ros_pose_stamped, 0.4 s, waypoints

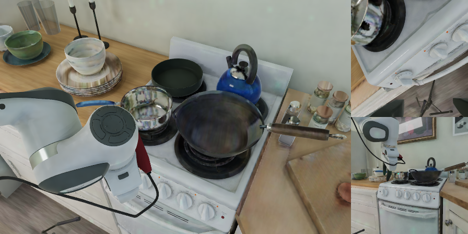R 436 -1 240, 21 37 -91, -49 -76 -42, 69. Camera 164 -352 861, 60 35 -72, 50 -87 -1
pose: {position: {x: 0.4355, y: -0.0007, z: 0.2403}, orientation: {x: -0.937, y: 0.273, z: -0.050, w: 0.211}}
gripper: {position: 0.0687}

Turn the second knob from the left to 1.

pose: {position: {x: 0.4419, y: -0.0098, z: 0.2092}, orientation: {x: -0.797, y: 0.488, z: -0.046, w: 0.353}}
gripper: {position: 0.0561}
